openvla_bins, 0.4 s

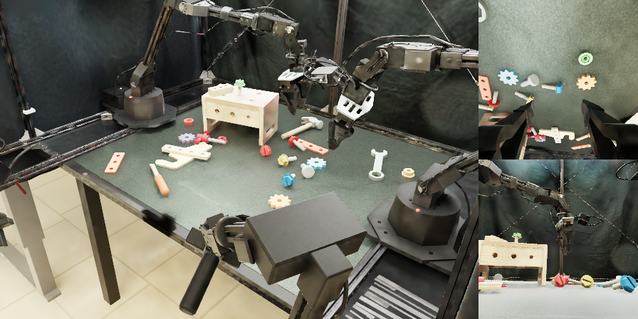R 221 -46 958, -30 71 64, -49 46 -74, 57. L 171 -153 1234, 17 90 39, 52 -42 74, 55. Camera 604, -1 -87 -50

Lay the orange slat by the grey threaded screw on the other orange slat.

128 128 128 128 128 128 255 163 184 143 134 148 143 246
